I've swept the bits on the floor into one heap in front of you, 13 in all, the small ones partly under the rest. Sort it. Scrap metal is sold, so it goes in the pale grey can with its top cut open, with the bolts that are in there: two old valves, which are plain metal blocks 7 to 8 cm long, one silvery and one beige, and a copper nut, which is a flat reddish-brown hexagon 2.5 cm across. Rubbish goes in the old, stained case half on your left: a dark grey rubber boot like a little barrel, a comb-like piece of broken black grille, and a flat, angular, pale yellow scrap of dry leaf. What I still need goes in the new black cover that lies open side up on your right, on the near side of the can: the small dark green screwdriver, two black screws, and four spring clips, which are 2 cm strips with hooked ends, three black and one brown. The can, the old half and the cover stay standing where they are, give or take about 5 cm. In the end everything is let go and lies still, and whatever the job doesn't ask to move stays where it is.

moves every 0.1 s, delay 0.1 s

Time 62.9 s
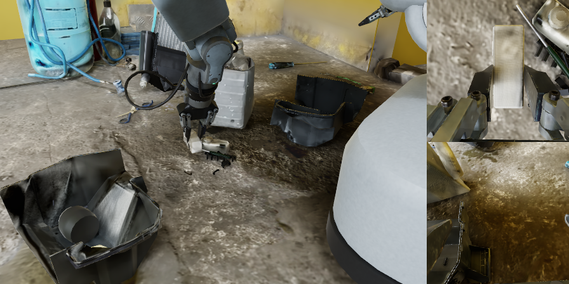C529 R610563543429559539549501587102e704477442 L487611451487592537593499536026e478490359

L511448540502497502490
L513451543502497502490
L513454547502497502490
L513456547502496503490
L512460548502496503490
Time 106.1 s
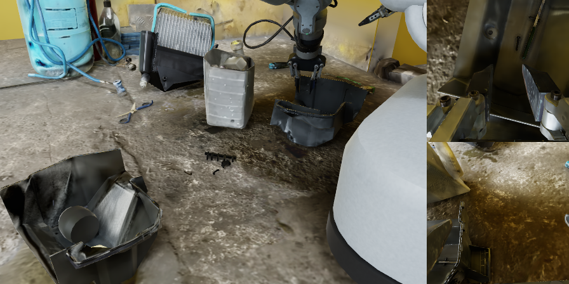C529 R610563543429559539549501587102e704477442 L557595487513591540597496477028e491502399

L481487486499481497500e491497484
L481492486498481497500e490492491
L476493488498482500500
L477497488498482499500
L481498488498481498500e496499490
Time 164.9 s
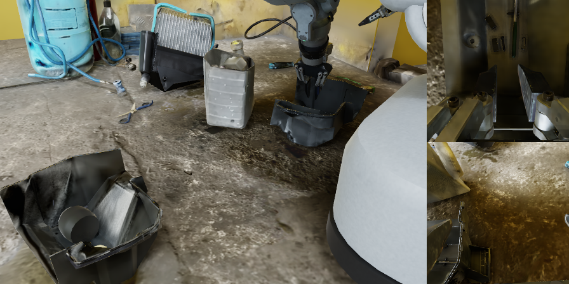C529 R610563543429559539549501587102e704477442 L563596486520590538586503449020e490498402

L475483480498487499500
L475488481498486499500
L474494482498485498500e487492479
L474498480498484498500e487489483
L470502482498484500500
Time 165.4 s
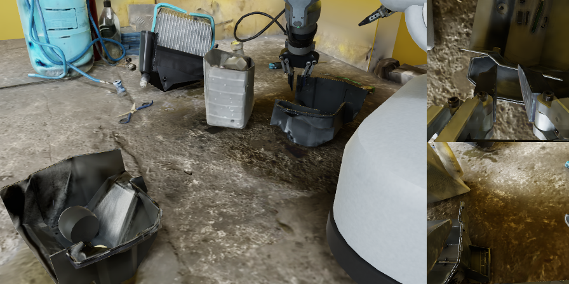C529 R610563543429559539549501587102e704477442 L548591476511591539596499474020e482492393

L472506481497484499500
L474509482497482498500e494495485
L473510484497481498500e494493489
L471511484497482499500
L469513483497482499500
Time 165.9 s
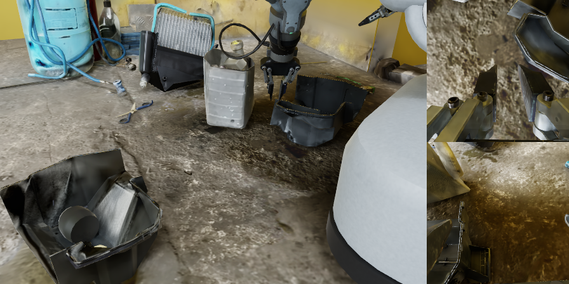C529 R610563543429559539549501587102e704477442 L534595468501593536600497505020e479491384

L471515483497481499500
L472516484497481499500e500504486
L473516484497481498500e500504486
L470516484497481499500
L470517483497481499500
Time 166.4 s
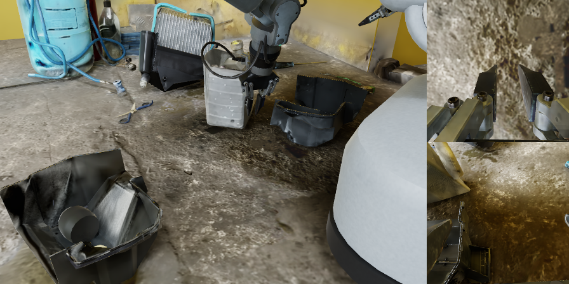C529 R610563543429559539549501587102e704477442 L520602460492595530592496538020e479493376

L471516484497482499500
L470516483497483499500
L470515484498483499500
L470515483498484499500
L471515483498485499500e505508484
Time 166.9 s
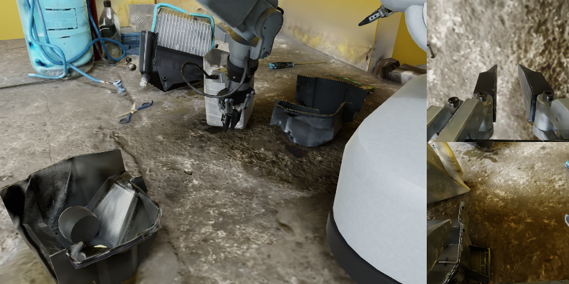C529 R610563543429559539549501587102e704477442 L506610452486596523577496564020e480495370

L470514483498486499500e505507484
L471513483498487499500
L481507489498492499500
L484505491499495499500
L485504491499496499500
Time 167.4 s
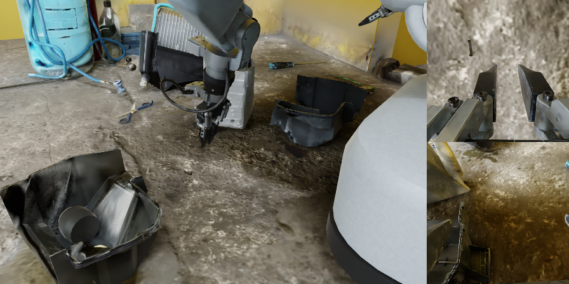C529 R610563543429559539549501587102e704477442 L495614447484597518565496576020e481496364

L482505488499495500500
L487503492499496500500
L491502494
L492501495
L492501495
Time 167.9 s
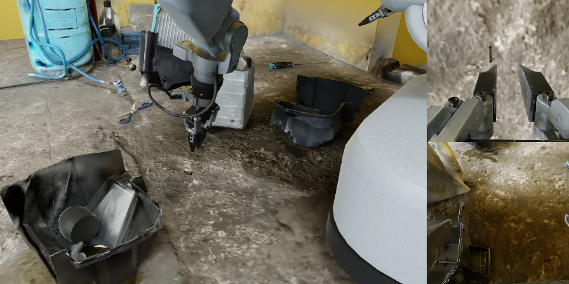C529 R610563543429559539549501587102e704477442 L489616443483597516561498579020e480495362

L492500496e501500493
L493499497e501501493
L495501496
L496501495
L497501496
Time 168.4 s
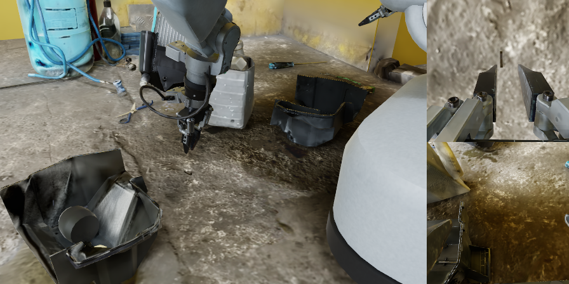C529 R610563543429559539549501587102e704477442 L485615441483597516561498579020e480495360

hold
hold
hold
L503512499496500494500
L504522497492500489500
L498519499493499492500
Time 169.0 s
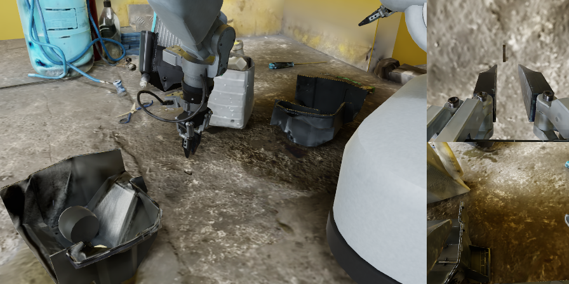C529 R610563543429559539549501587102e704477442 L487620440492599510561497579020e481496362

L494515500496498496500
L498515500497499497500
L500514499498500497500
L501512498498500498500
L501510497498499498500
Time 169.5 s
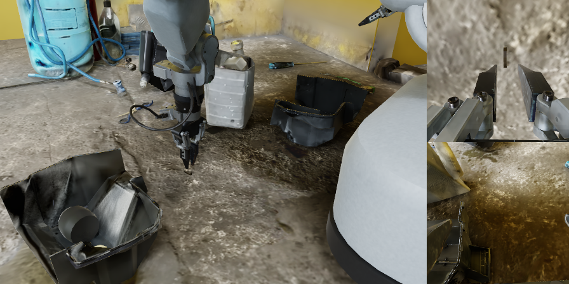C529 R610563543429559539549501587102e704477442 L485626440497600505560498580020e482499369

L503509499
L502509498498500498500e499498511
L502506498e497496510
L498504500
L498505500
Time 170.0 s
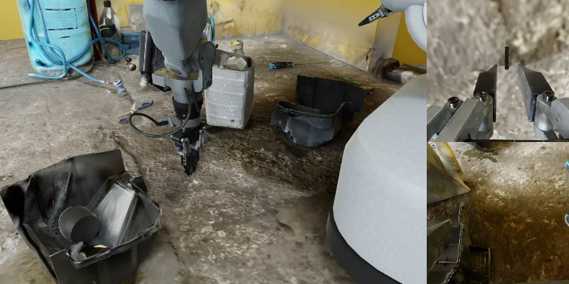C529 R610563543429559539549501587102e704477442 L486629440500600503560498580020e483499372

L500504500
L501502499
L502501499
L503501499
L502501499
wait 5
L501501500500500500480
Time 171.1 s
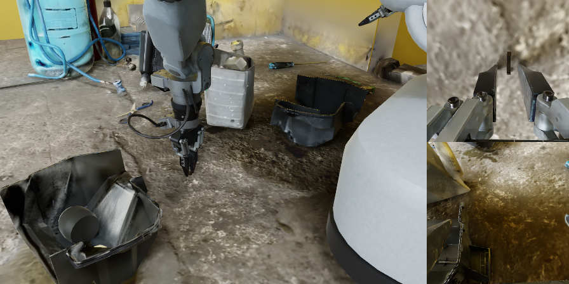C529 R610563543429559539549501587102e704477442 L485630440499600503560498580020e483499373

L501501500500500500480
L500500499500500500488
L498499500
L498499500
L498499501
L498499501
L498499501
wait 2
L501485502
L503471503
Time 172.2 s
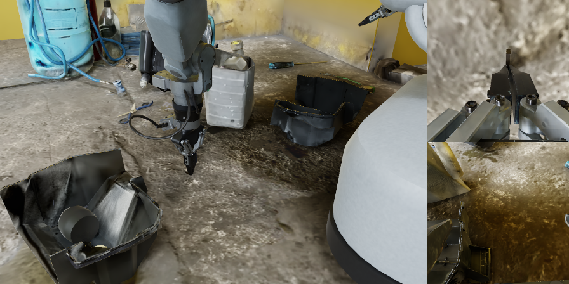C529 R610563543429559539549501587102e704477442 L486629439499600502560499580002e482498372

L518460515502500500498
L532457523504501499498
L544460529506502496498
L544464529508502496498
L538472525508502496498
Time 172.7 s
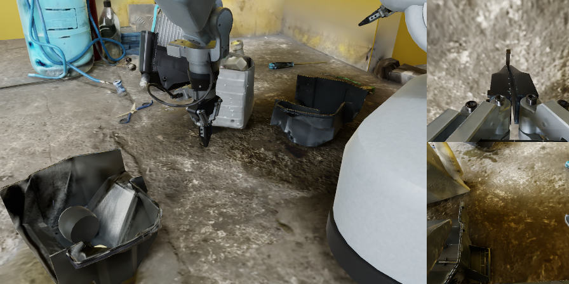C529 R610563543429559539549501587102e704477442 L499611448502600509560492580002e479494369

L534478520507502496498
L529482518506501496498
L530483518507502496498
L531485518507502496498
L532486517507502496498e506510496
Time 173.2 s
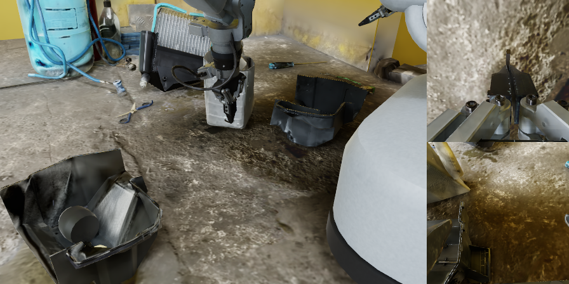C529 R610563543429559539549501587102e704477442 L514602456508598520561479576002e479494368

L532487518507502496498e507511496
L534487519508502495498
L534488520508502495498
L533488519508502495498
L534489520508502495498
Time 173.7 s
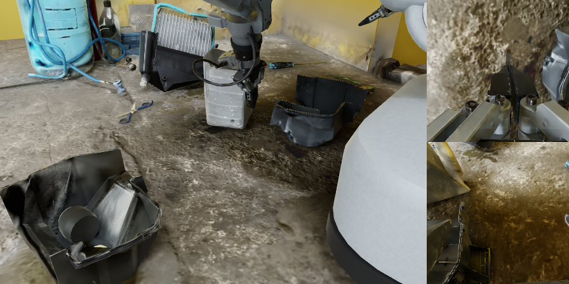C529 R610563543429559539549501587102e704477442 L528596465516593533562465570002e482498367

L534490519507502496498
L535492520507502496498e511515503
L535492520508502495498e512517502
L534494519507501495498
L533495519507501495498
